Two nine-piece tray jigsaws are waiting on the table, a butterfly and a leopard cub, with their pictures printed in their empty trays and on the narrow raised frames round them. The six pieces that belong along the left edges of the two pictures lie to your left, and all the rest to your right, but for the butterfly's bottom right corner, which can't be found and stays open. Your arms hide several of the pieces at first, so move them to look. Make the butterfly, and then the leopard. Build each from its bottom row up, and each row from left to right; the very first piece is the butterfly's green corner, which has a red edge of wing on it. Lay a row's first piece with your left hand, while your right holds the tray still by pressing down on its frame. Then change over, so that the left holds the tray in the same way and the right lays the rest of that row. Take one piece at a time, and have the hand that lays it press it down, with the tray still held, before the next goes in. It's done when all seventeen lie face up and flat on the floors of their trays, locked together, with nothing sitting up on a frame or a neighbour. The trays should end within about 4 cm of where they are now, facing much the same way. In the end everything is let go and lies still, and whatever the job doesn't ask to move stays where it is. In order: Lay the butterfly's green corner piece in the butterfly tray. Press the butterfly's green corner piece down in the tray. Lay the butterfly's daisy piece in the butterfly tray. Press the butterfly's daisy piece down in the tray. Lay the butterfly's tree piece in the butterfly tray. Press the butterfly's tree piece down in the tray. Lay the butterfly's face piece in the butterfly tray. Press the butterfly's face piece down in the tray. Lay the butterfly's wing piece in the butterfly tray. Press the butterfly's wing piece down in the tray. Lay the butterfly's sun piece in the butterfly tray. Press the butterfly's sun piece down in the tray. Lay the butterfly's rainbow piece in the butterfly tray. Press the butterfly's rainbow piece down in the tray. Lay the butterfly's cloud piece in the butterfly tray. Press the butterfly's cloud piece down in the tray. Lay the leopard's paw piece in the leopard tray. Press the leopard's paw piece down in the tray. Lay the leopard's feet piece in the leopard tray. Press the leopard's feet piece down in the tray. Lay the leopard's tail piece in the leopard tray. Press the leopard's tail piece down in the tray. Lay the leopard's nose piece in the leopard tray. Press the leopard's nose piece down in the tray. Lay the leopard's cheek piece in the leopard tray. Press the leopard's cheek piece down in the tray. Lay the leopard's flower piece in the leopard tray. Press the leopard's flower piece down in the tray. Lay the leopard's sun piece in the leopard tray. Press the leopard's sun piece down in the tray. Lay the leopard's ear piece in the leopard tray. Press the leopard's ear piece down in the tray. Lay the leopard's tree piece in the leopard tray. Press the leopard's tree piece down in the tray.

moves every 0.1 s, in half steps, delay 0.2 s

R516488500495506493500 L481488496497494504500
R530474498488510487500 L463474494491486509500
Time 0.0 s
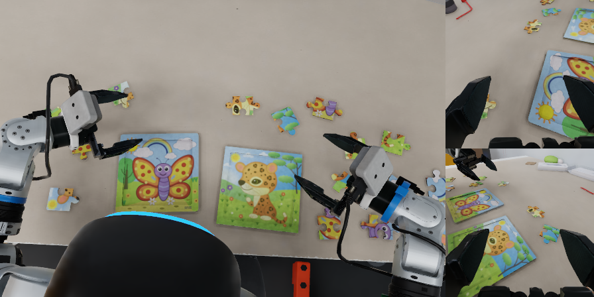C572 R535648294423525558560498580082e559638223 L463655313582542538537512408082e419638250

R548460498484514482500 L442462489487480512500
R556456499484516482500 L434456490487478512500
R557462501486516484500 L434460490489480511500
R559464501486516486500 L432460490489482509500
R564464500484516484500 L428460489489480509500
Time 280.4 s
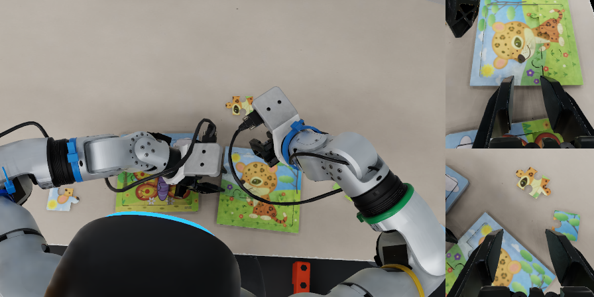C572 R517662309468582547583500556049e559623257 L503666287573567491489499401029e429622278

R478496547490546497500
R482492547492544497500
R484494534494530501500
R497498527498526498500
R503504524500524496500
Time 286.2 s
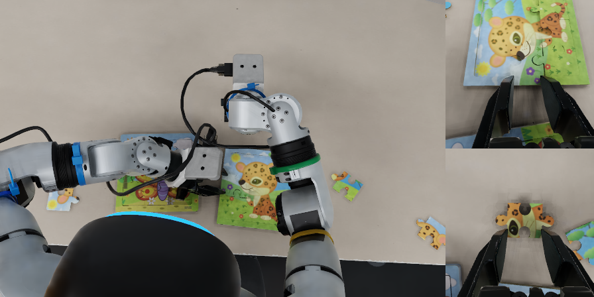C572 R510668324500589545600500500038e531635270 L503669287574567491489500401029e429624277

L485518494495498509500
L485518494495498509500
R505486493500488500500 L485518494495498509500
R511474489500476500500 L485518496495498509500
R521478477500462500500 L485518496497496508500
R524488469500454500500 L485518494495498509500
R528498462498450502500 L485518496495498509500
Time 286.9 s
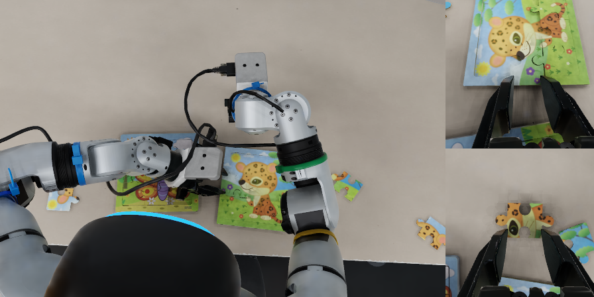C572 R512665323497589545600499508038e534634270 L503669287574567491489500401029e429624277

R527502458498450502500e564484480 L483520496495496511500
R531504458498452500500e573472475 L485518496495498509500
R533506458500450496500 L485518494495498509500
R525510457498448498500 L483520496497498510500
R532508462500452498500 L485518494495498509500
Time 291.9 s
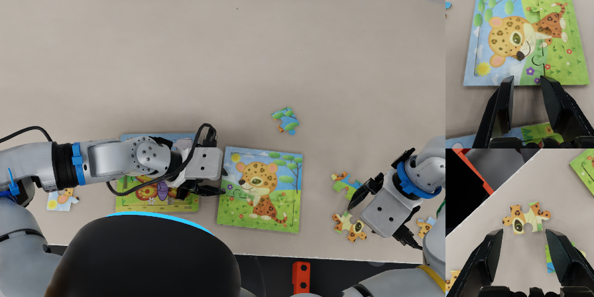C572 R560666270466588467431501573049e564609253 L503669287574567491489500401029e429624277

R494502499497548504500 L485518496495498509500
R494504499497546504500 L485518494495498509500
R494502499499548504500 L485518494495498509500
R496502499499548504500 L485518494495498509500
R494502499499546506500 L485518496495498509500
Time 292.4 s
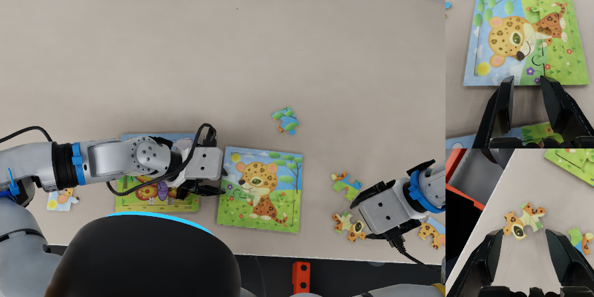C572 R559666269454586479461501592049e567606246 L503669287574567491489500401029e429624277

R494502501499546506500 L485518496495498509500
R494502499501548506500 L485518494495498509500
R494502499501548506500 L485518494495498509500
R494502499499546506500 L485518494495498509500
R494502499499546504500 L485518496495498509500
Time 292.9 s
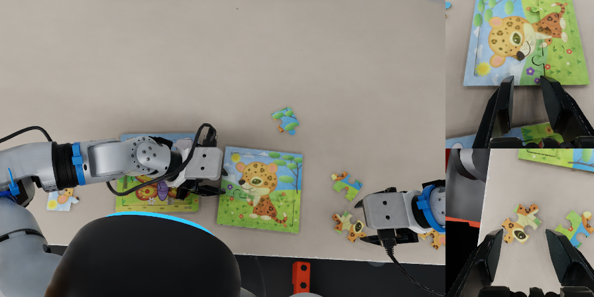C572 R558666269447585497496501600049e568602239 L503669287574567491489500401029e429624277

R496502499500548504500 L485518496495498509500
R496504497500548504500 L485518494495498509500
R494504497501546506500 L485518494495498509500
R494504497501546506500 L485518494495498509500
R496502497501546506500 L485518496495498509500
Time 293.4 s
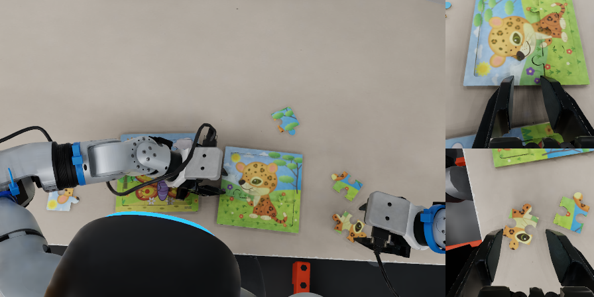C572 R557666269447583517531501595049e567598231 L503669287574567491489500401029e429624277

R496502497500546504500 L485518496495498509500
R496502497500546504500 L485518496495498509500
R494504497502546504500 L485518494495498509500
R493504495502548504500 L485518494495498509500
R495504495502548504500 L485518496495498509500
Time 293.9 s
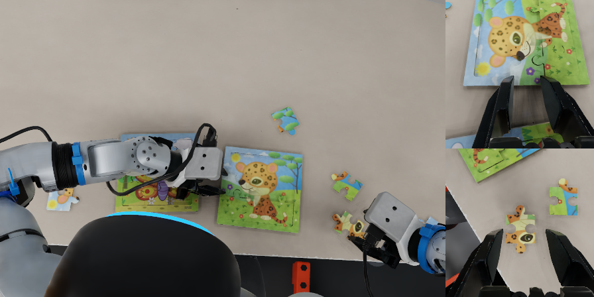C572 R557666269454581536562500579049e566595225 L503669287574567491489500401029e429624277

R495504495500546504500 L485518496495498509500
R495504495500530504500 L485518496495498509500
R495502495498514502500 L485518494495498509500
R498502496 L485518494497498508500
R498502496 L485518494497498508500
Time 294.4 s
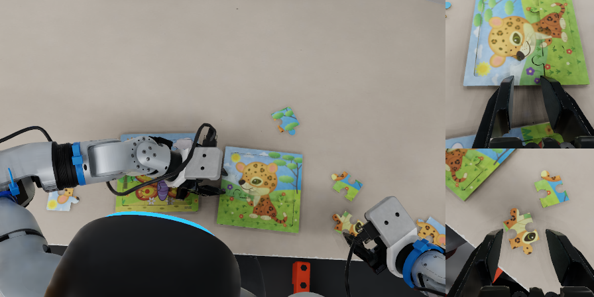C572 R557666269465579550583500556049e564592221 L503669287574567491489500401029e429624278

L485518496495496511500
L483520496495496511500
L483520496495496511500
L483520496495498509500
L483520496495498509500
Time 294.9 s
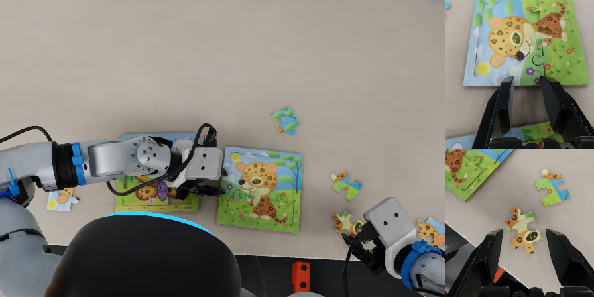C572 R556666268466580550583501555049e564592220 L503669287574567491489500401029e429624278

L483520496497498508500
L485518494495498509500
L485518496495498509500
L485518496495498509500
R500500498502516500500 L485518494495498509500
R500500498504532501500 L485518496495498509500
R498502496502544504500 L485518496495498509500
R495504495502548504500 L485518496495498509500
R495504495502548504500 L485518496495498509500
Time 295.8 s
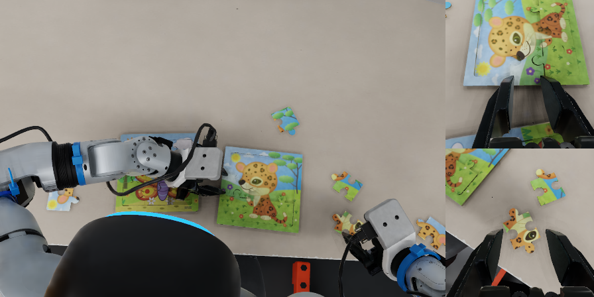C572 R557666268472579555589499546049e563591219 L503669287574567491489500401029e429624278

R495504493502548504500 L485518494495498509500
R495502493502548504500 L485518494495498509500
R495502493502548504500e503496512 L485518496497498508500
R495502493502548504500e506500517 L485518496497498508500
R494498501506548503500 L485518496495498509500
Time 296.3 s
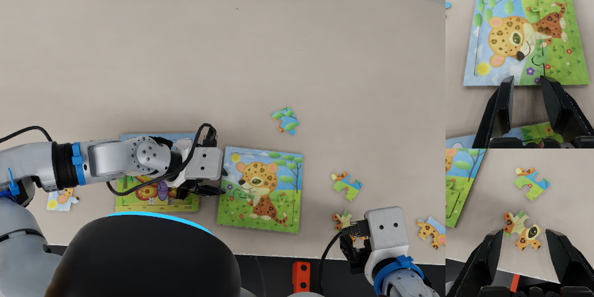C572 R557666268493577563599499513049e562591218 L503669287574567491489500401029e429624278

R495492511512548501500 L485518496495496509500
R494500497506548501500 L485518496495498509500
R495500493504548501500 L485518494495498509500
R497500490502550502500 L485520496497498508500
R497500490502550502500 L485518496497498508500
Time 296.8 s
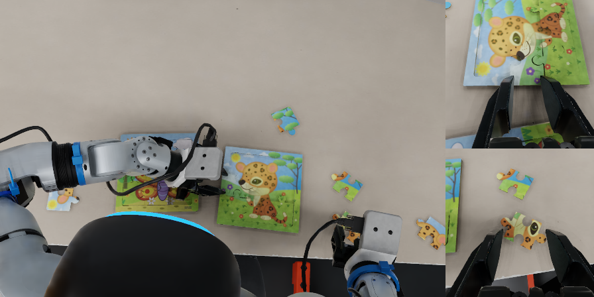C572 R556666268516574565597499478049e565594223 L503669287574567491489500401029e429624278

R497500490504548501500 L485518496495498509500
R499502492504540500500 L485518496495498509500
R499504494504532500500 L485518496495498509500
R500502498502518500500 L485518496495498509500
R500498502502508500500 L485518496497498508500
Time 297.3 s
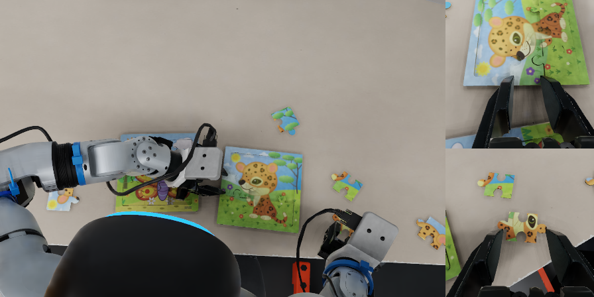C572 R556667267537573558585499447049e568603232 L503669287574567491489500401029e429624278

L485518494497498508500
L485518496497498508500
L485520496495496511500
R496500499 L483520496495496511500
R498500498 L483520496495496509500
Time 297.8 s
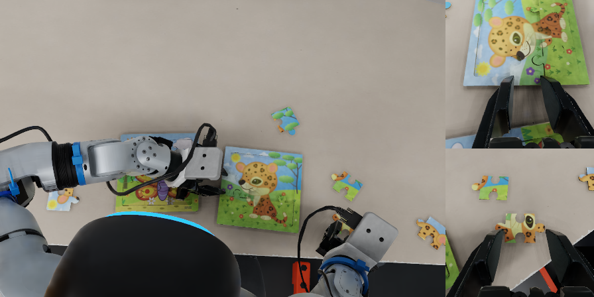C572 R556667267541572556581499442049e569606234 L503669287574567491489500401029e429624278

R498502496 L483520496497498508500
R498500498 L483520496497498508500
L485518496495498509500
L485518496495496509500
L485518496495496511500
L485518494495498509500
L483520496495498511500
L483520496497498508500
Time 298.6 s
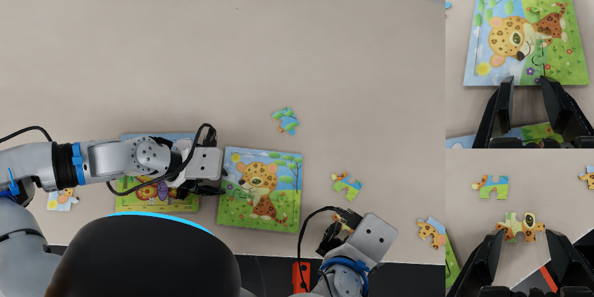C572 R556667267541572556581499442049e569607234 L503669287574567491489500401029e429624278

L485520496495498509500
R496506500 L485518496495498509500
R494510503 L485518496495498509500
R494516503 L485518496497498508500
R500518504 L485518496497498508500
R500520502 L485518494497498508500
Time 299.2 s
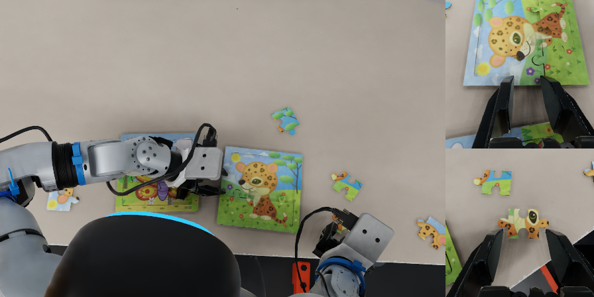C572 R555668267539573556582500443049e569608235 L503669287574567491489500401029e429624278

R504518500 L485518496497498508500
R504510501 L483520496495498509500
R504508500 L483520496495498509500
R501506496496500499486 L485518496497498508500
R501506496496500499486e501500494 L485518496497498508500
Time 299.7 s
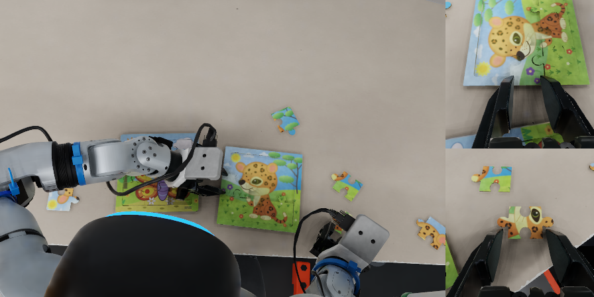C572 R555671267540572557581501442049e568612237 L503669287574567491489500401029e429624278

R498506498496498500491 L485518496497498508500
R498506498 L483520496497496510500
R498506498 L485520496497498508500
R498506498 L483520496495498509500
R496500500498498502507 L483520496495498509500
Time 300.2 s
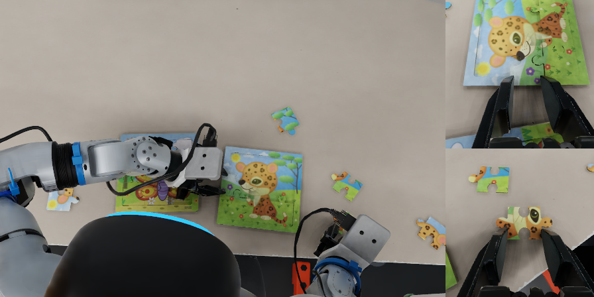C572 R555671267541572556581500441038e569612236 L503669287574567491489500401029e429624278

R496492502 L485518496495498509500
R496480500 L485518496497498508500
R500472498 L485518494495498509500
R500482496 L485518494495498509500
R498494498 L485518496495498509500
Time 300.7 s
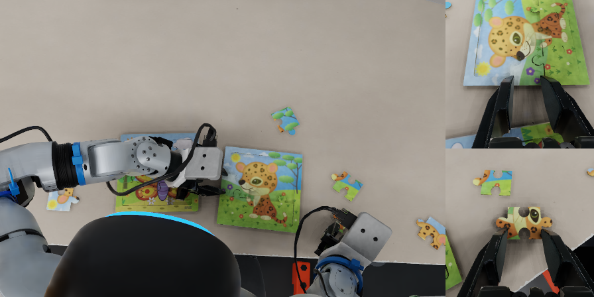C572 R555669267540572557582500442038e569610235 L503669287574567491489500401029e429624278

R496502499 L485518496497498508500
L485518496495498509500
L485518496495498509500
L485518496495498509500
L485518494495498509500
L485518494495498509500
L485518494497498508500
L485518496497498508500
L485518496497498510500
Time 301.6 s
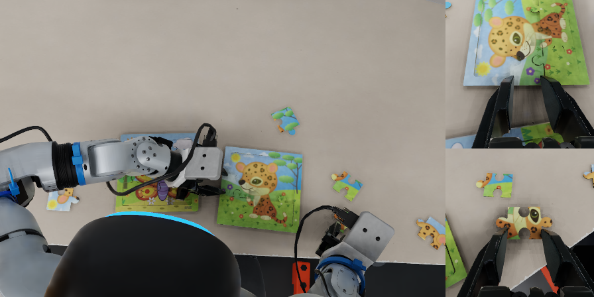C572 R555667267540573556582500443038e569606234 L503669287574567491489500401029e429624278

L483520496495498511500
L483520496495496511500
L483520496495496509500
L485518496495498509500
R497486504502490500500 L484520498497498508500
R491474507502478500500 L483520496495496509500
R481474508500464498500 L485518496495498509500
R468486506496456500500 L485518494495498509500
R463498509494450503500 L485518494495498509500
R465504506494452501500 L485518494495498509500
R464510504492452501500 L485518496495498509500
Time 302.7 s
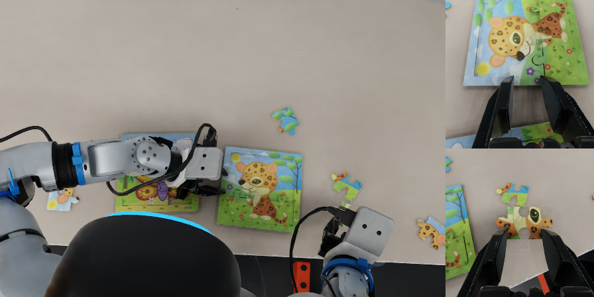C572 R552662270528570566592500461038e567599228 L503669287574567491489500401029e429624278

R465506512496450500500 L485518496495498509500
R474502515498450498500 L485518494495498509500
R473504513498452498500 L485518494495498509500
R473504513498452498500 L485518494495498509500
R474502515500452498500 L485518496495498509500
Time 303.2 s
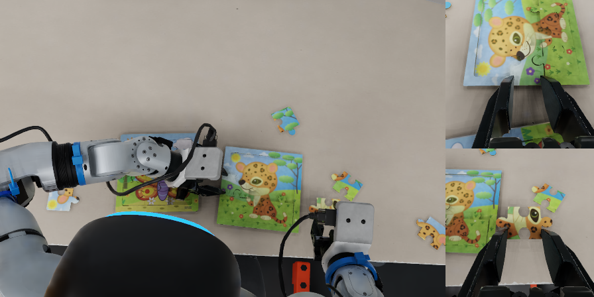C572 R544662272502572570600500496038e565594223 L503669287574567491489500401029e429624278

R474500517500452498500 L485518496495498509500
R476502517500452498500 L485518494495498509500
R476502517500452498500 L485518494495498509500
R476502517500452498500 L485518494495498509500
R476500517500454498500 L485518496495498509500
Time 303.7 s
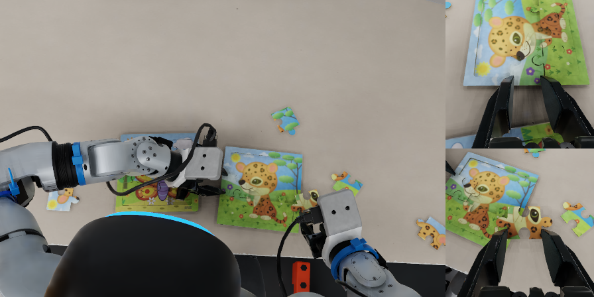C572 R537663275477572565595501532038e565593223 L503669287574567491489500401029e429624278

R478500519502454498500 L485518496495498509500
R478500519502454498500 L485518494495498509500
R480498521502452498500 L485518494495498509500
R480498521501454496500 L485518494495498509500
R481498523501454496500 L485518496495498509500
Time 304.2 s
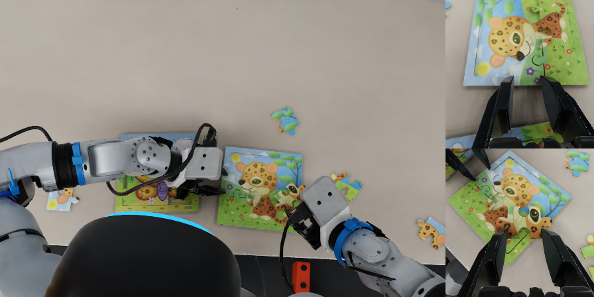C572 R530663278454572552577502564038e566596227 L503669287574567491489500401029e429624278

R479498523502454498500 L485518496497498508500
R481496525504454498500 L485518494495498509500
R481494525504456498500 L485518496495498509500
R481492527504456498500 L485518496495498509500
R485502524504462500500e500528534 L485518496497498508500
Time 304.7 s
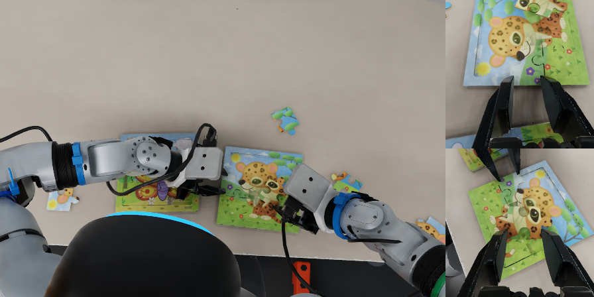C572 R524664280439572532549503587038e568599236 L503669287574567491489500401029e429624278

R493508523506470499500e499530528 L485518496497498508500
R497506527508478499500 L485518496495498509500
R496496531512480499500 L485518496495498509500
R498498520506488499500 L485518494495498509500
R500500518506490501500 L485518496495498509500
